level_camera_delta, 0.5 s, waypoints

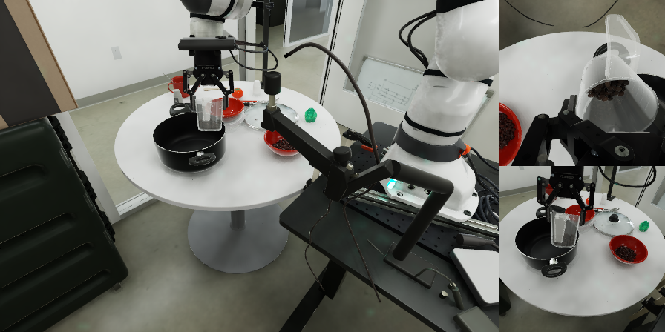R -115 371 691, -1 93 -37, -100 -2 -3, 81. Camera 597, 0 65 76, 100 0 0

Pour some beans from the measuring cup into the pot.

R380496502466557506460
